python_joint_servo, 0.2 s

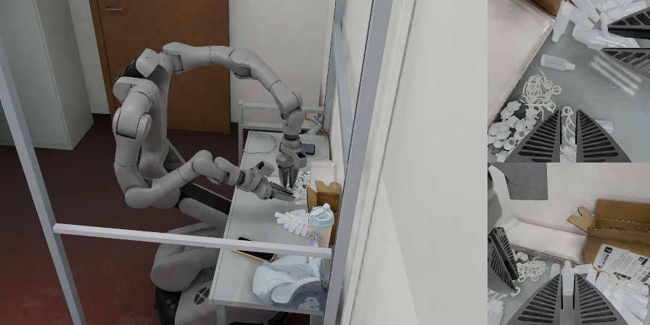R joints -98 -5 -10 -139 -7 -65 16, 545 -91 81, 79 30 -53, 35 -94 -1, 18. L joints -12 4 115 -59 -91 72 -17, 532 25 43, 0 -1 -100, -83 -56 1, 23. Camera 518 -1548 1231, -9 82 -56, 99 11 0
right.servo_j([-1.714, -0.089, -0.169, -2.421, -0.121, -1.142, 0.279])
right.gripper.move(0.018)
left.servo_j([-0.208, 0.071, 2.003, -1.026, -1.595, 1.251, -0.291])
left.gripper.move(0.023)

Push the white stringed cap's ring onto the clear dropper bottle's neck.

right.gripper.move(0.011)
left.servo_j([-0.203, 0.061, 2.010, -1.014, -1.591, 1.247, -0.295])
